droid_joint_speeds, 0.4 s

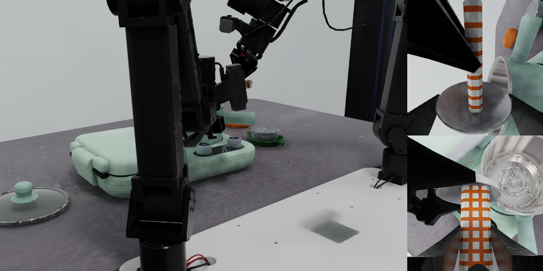R joints 46 84 81 -57 1 1, 259 -53 206, 35 33 -88, 69 -72 0, 33. L joints -50 87 27 60 -5 82, 287 -8 192, 71 -71 -2, -14 -11 -98, 78. Camera -440 593 361, 75 -61 -27, -63 -78 0

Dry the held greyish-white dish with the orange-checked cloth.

[0.08, 0.00, 0.00, 0.00, 0.05, 0.06, 0.76, 0.01, 0.00, 0.00, 0.01, -0.02, 0.00, 0.26]
